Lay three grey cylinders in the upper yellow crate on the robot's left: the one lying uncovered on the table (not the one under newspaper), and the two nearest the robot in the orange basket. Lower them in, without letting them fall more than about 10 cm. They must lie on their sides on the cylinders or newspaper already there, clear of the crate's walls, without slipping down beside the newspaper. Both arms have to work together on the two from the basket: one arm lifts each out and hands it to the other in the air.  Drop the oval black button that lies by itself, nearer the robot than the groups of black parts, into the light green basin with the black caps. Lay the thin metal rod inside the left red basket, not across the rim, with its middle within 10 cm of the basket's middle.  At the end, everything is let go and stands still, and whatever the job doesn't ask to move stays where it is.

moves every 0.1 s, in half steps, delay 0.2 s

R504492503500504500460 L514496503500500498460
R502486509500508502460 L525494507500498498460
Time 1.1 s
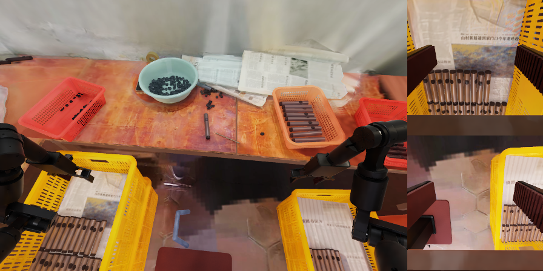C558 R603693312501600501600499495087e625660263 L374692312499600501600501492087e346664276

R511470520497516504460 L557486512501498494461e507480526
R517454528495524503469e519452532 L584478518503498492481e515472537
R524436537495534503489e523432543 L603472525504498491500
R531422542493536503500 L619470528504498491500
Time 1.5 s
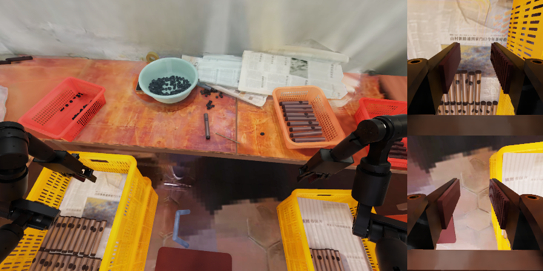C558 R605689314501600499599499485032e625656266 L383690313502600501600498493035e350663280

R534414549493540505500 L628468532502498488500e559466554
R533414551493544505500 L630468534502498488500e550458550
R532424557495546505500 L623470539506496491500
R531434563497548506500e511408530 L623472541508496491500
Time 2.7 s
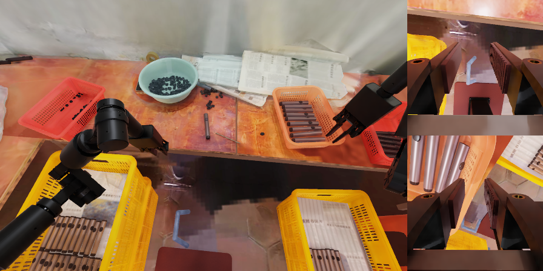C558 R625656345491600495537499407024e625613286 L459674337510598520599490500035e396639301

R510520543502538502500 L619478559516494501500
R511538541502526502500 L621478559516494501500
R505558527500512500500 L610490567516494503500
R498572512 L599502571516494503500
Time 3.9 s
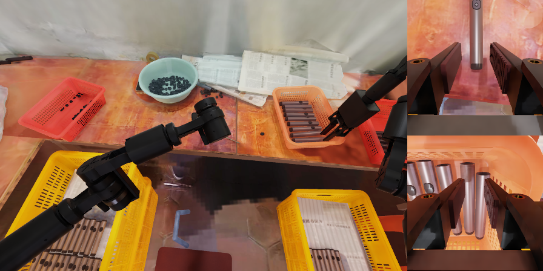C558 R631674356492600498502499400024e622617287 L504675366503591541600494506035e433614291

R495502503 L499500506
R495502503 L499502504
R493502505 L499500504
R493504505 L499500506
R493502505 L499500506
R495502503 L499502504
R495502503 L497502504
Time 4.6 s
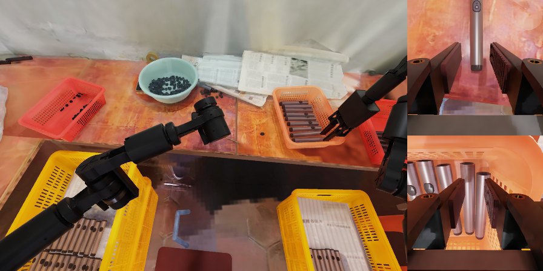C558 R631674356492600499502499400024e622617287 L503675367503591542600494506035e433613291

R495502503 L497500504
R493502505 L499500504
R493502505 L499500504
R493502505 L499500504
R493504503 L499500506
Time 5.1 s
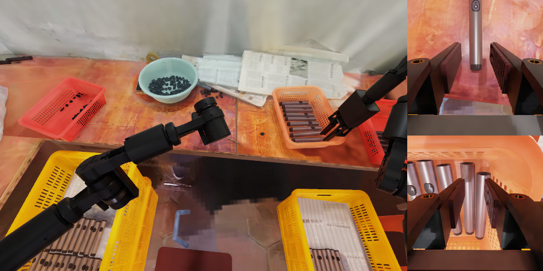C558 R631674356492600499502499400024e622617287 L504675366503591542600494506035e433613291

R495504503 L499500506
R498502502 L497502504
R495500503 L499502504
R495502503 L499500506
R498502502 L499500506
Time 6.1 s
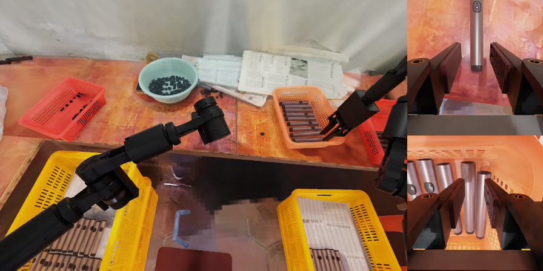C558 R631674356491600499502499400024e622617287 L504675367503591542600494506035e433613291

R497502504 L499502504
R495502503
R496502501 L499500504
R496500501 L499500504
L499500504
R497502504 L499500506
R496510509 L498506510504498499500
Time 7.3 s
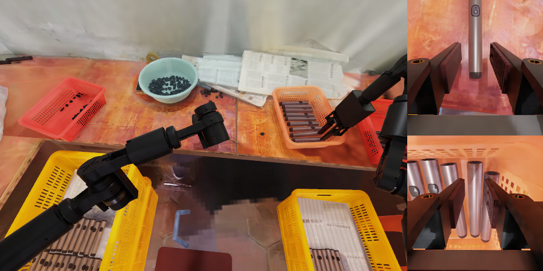C558 R630678359491600499502500400024e621616288 L504678370503589546600493506035e432616291

R494514509 L499522518e493502503
R496506513 L497520516e493498505
R495498515 L497518516
R496498513 L497516516
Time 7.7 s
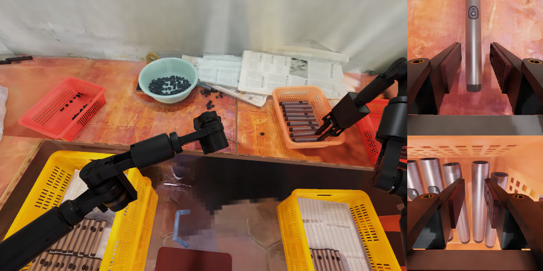C558 R630681361490600500502500400024e619616288 L505684374503587550600494505035e433618291

R497496506 L500514512
R496492499 L500512512
R498496500 L499508508
L499502504e491500506
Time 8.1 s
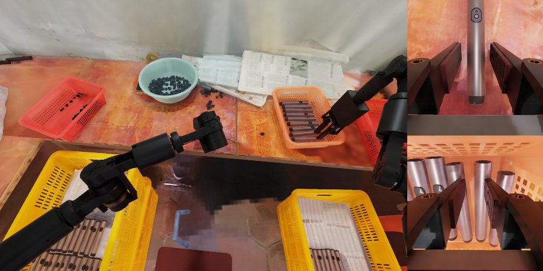C558 R629680362491600500502500400024e618613289 L504687376503587550600494506035e433618290

R495502503 L497502504
R495502503 L497500506
R496502501 L499500504
R496502501 L497500506
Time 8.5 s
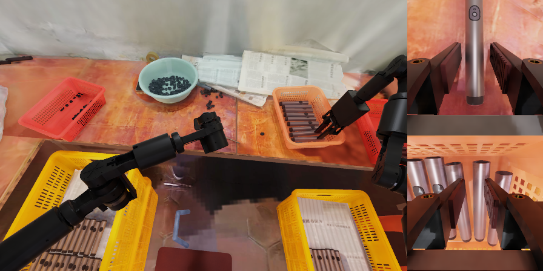C558 R629680362491600500502500400024e618613289 L504687376503587550600494505036e434618290

R497502504 L497500506
R497502504 L499500504
L499500504
R496500501 L499500504
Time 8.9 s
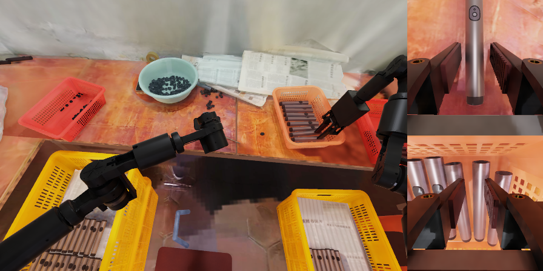C558 R629680362490600499502500400024e618613289 L504687376503587550600494506036e433618290

R496500501 L497502504
L497502504
L499500504
L499500506
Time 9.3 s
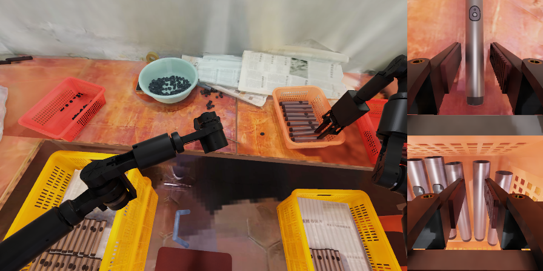C558 R629680362491600500502500400024e618613289 L504687376503587550600494505036e433618290

L499500506
L497500504
hold
L499500506
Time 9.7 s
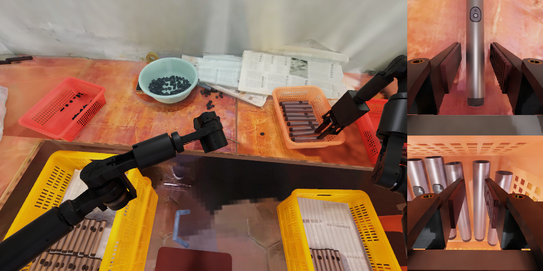C558 R629680362491600500502500400024e618613289 L504687376503587550600494506036e433618290

L499502506
L497500504
hold
L499500504
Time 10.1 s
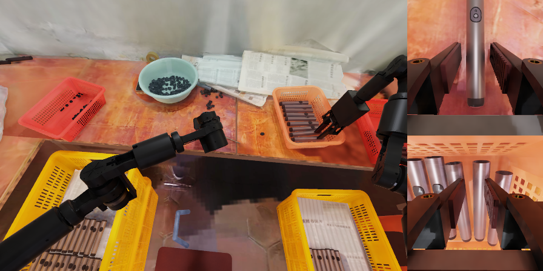C558 R629680362491600500502500400024e618613289 L504687376503587550600494506036e433618290

L499502504
L499500504
L497500506
L499500504
R499506496
R497512493
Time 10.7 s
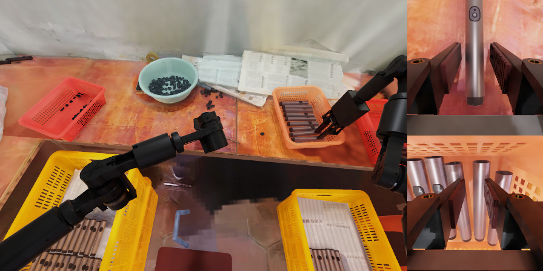C558 R629680362491600500502500400024e619613289 L504687376503587550600494506036e433618290

R498510498
R500506502
R499502506
R499500508
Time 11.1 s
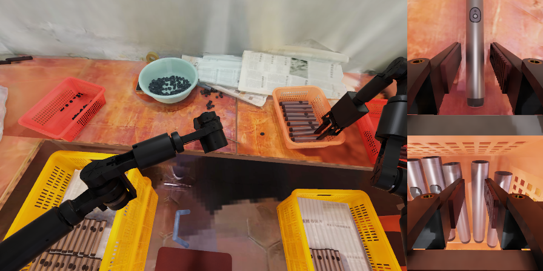C558 R629681362491600500502500400024e619615289 L504687376503587550600494506036e433618290

R500496502
R501492496
R500496498
hold
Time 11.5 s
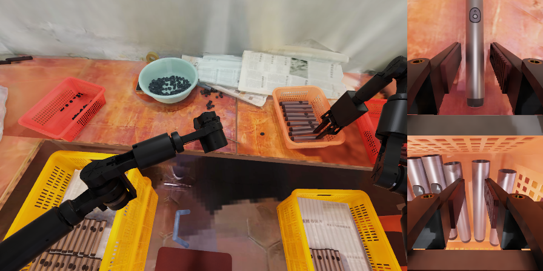C558 R629681362490600500502500400024e618614289 L504687376503587550600493506036e433618290

hold
hold
hold
R501500494 L500500502500500500464
R502498490 L500500500500500500464
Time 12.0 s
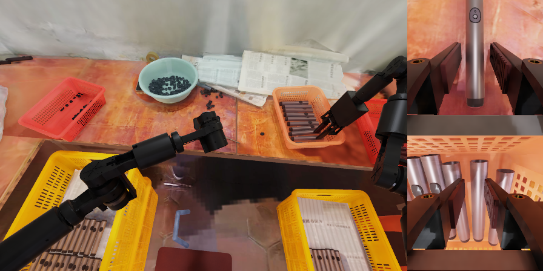C558 R629681362490599500502500400024e619614289 L504687376503587550600493506036e433618290

R501508492 L500500500500500500477
R499518496 L500502500500500500479
R498520498 L500500500500500500479
R498520500 L500500500500500500479e490496508
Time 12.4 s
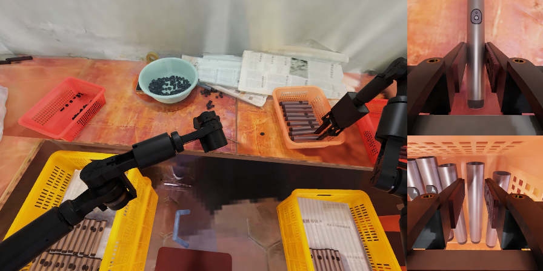C558 R629682361491600500502500400024e619617288 L504687377503586550600493506022e433617290

R498512500 Le490496508
hold
hold
hold
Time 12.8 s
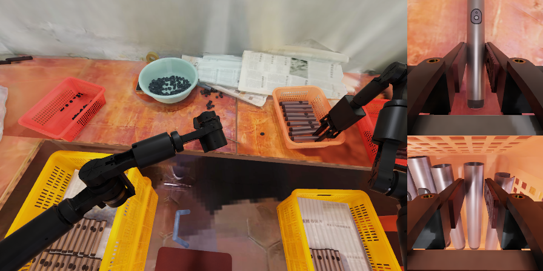C558 R629685360491600499502500400024e620619288 L504687377503587550600493506022e433617290

R500500500500498500475 L499486492
R500500500500498500475 L499474486
R500500500500500500479 L489448470502504500490
R500500500500500500479 L478424455
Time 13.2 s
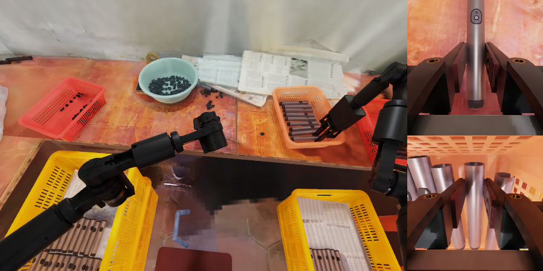C558 R629685360491600500502500400022e620619288 L504686375503587550600494506022e431617292

R500500500500500500479 L445444443502530500490
L454478461500532500490
L433490455502540500490
L406492434502556502490
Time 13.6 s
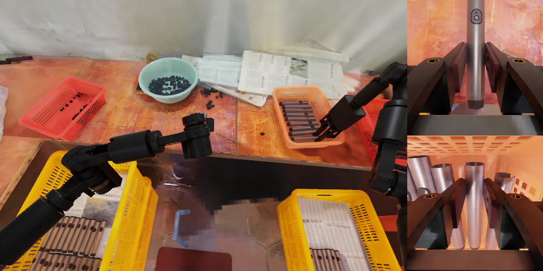C558 R629685360491600500503500400022e620619288 L496675366509586550600494492022e411619302

L384498424502562502490
L379502427502562502490
L380502425502562502490
L379502427502560500490
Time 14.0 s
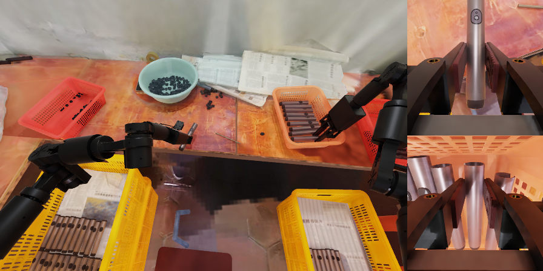C558 R629685360491600500503500400022e620619288 L477674349529586541585497447021e378628305

L377504427502560500490
L375506428502560502490
L375510430499560504490e362508422
L372514436499556504490e381506415
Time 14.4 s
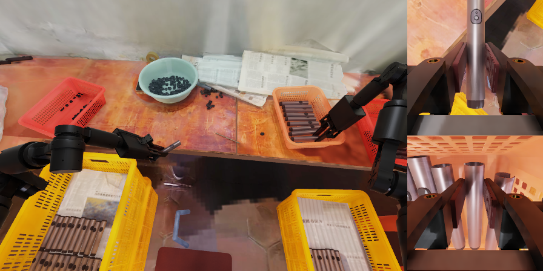C558 R629685360491600500503500400022e620619288 L456674335543586527554499416021e347631298

L375514438498552502490
L372518444498532502490
L369522448496510501490
L366528453498508502490
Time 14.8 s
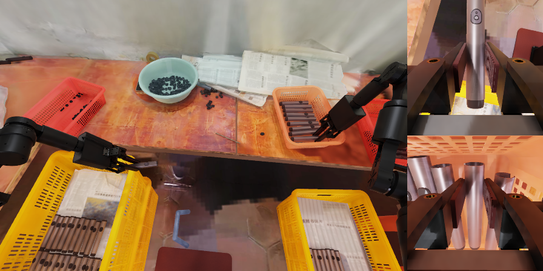C558 R629685360491600500503500400022e620619288 L431676321550587507513501401022e322631281

L368530455498508502490e430498381
L364536457497508504490e450514385
L369536462498508502490
L373546460496508501490
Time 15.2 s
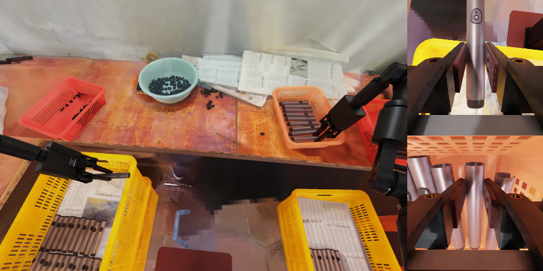C558 R629685360491600500503500400022e620619288 L400681311549587502502502400022e304629255

L377556459496508501490
L391576460496506501490
L406592460498504502490e511550419
L432610461e522562423
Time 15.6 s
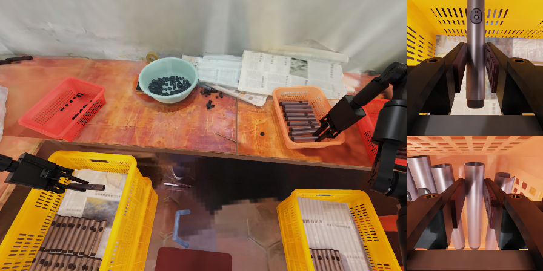C558 R629685360491600500503500400022e620619288 L375693303549587498493501400022e301635235

L456624463
L476628465
L488628467
L493610472
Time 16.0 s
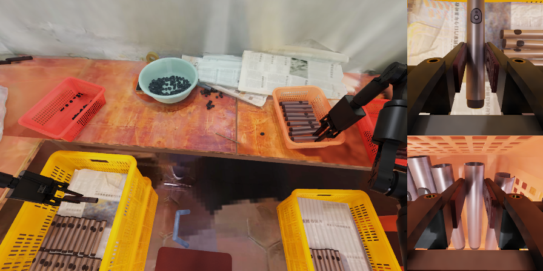C558 R629685360491600500503500400022e620619288 L364714297548588497492501400022e304644223

L494590477e531542473
L497566485e525534484
L501548494
L502534498
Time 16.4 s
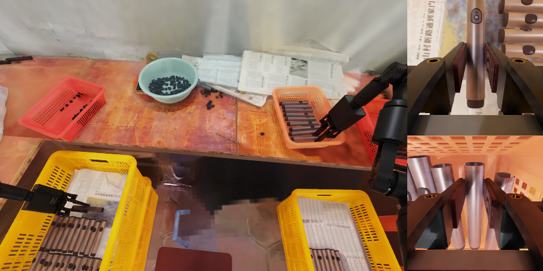C558 R629685360491600500503500400022e620619288 L363737291549587497493500400022e310652216

L502526498
L500514498
L500504500
hold
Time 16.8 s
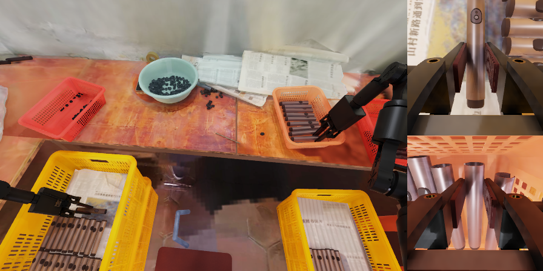C558 R629685360491600500503500400022e620619288 L363742291549587497493500400022e312655215

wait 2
L500500500500500500517
L500500500500500500517
L500500500500500500515
L500500500500500500505
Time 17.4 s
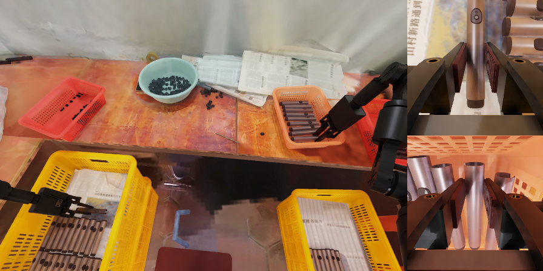C558 R629685360491600500503500400022e620619288 L363742292549587497493500400027e312655215

hold
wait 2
R500484500 L498486500
R502468500 L496472501
R500430502 L495436503
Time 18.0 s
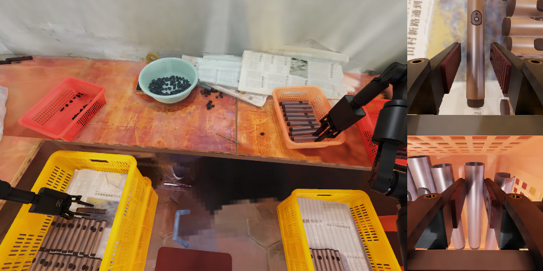C558 R628684361490599500503500400022e619617288 L363741291549587497493500400036e311654215

R500396502 L495406507
R498372502 L507384520500500500500
R494358501500500498490 L515374527500498502500
R446392486 L526370533504498503500
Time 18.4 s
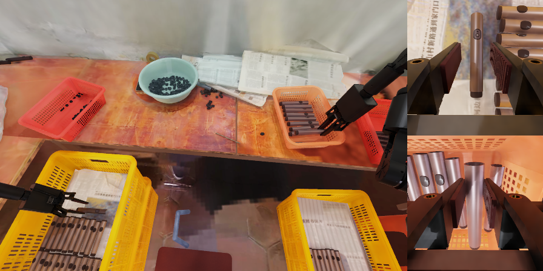C558 R628668361490600500503500400022e618608290 L363727292549587496494499400036e308650217

R402432468 L534372537e483474562
R380486458500496500490 L559388535502500502500e489480579
R372518456500496502490 L583400536501498504500
R370530456502494502490 L604418531504500503500
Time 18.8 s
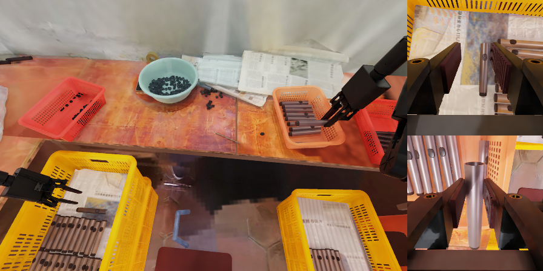C558 R616649356491600500501500400022e613602291 L369701299548588498498499400036e303643228

R368532453500494502490 L615434527504500503500
R366528453 L624448525504500503500
R364526453502496502490 L628458522504500503500
R364528453501496504490 L631464520e558496625
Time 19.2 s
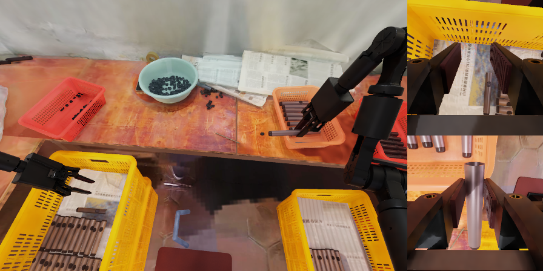C558 R585655345490599499503500400022e601621292 L394684305546589499502498400036e306637252

R364528453 L633466520504502503500e580506629
R364528453500494502490 L634464521504500503500
R364528453499494504490 L636460523
R366526453 L635462519504500501500
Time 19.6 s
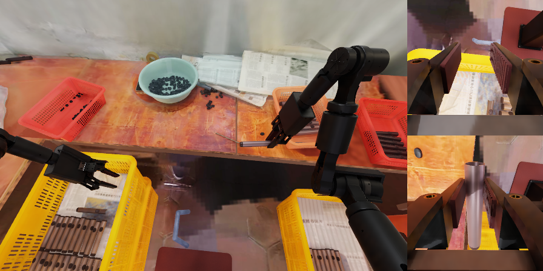C558 R560660337487599500504500400022e586631290 L418679308544590500504498400036e317635274

R365524451 L637464517
R361524450500494502490 L631472516502500500500e638500580
R362524452499494504490e423516467 L625476515e635498563
R364520457e427506466 L612486508
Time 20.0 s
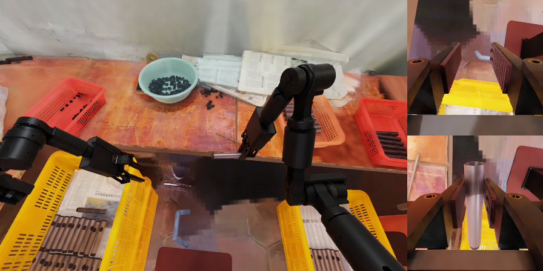C558 R533665327486599499505500400022e568637285 L445672312543590502506499400036e341633295

R369516462 L601494506
R386512469 L589502504
R407508477 L581508503
R438502484 L557506502
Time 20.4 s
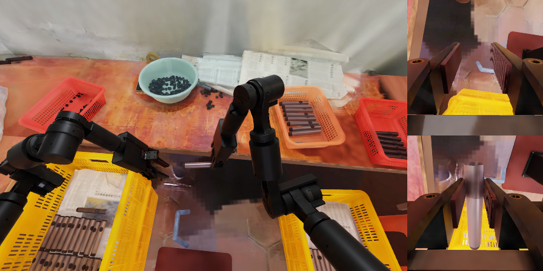C558 R503670319485599499507500400022e552638278 L469670314543590502506500400036e363633304

R459500490e496490501 L538502501e540504503
R500500500500500500490 L500500500500500500500
R500500500500500500490 L500500500500500500500
R498496500 L494500501
